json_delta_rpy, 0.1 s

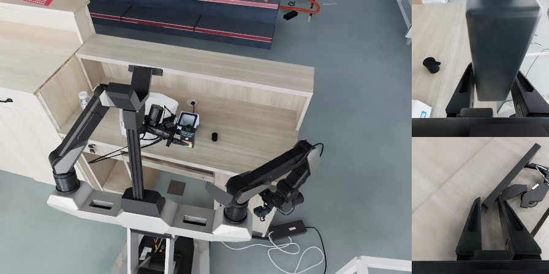R 192 -432 -86, 59 59 -55, 5 65 76, 20. L 255 -87 138, -6 -96 -28, -100 6 1, 36. Camera -519 -312 1112, 63 11 -77, 18 -98 0

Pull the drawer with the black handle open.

{"right": {"position": {"x": -15.5, "y": 1.3, "z": 0.1}, "rotation": {"roll": -0.2, "pitch": 0.5, "yaw": 0.6}, "grip": 0.00}, "left": {"grip": 0.00}}
